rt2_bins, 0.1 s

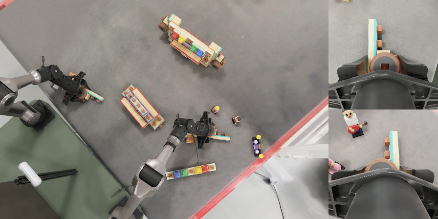R 534 -289 23, 42 -48 -77, -76 -65 -1, 58. L 222 227 21, 15 -47 -87, -95 -31 0, 58. Camera 304 -226 1498, 10 10 -99, 74 -68 0

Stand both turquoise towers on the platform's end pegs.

0 128 128 135 129 128 127 123 129 128 134 129 126 128 123
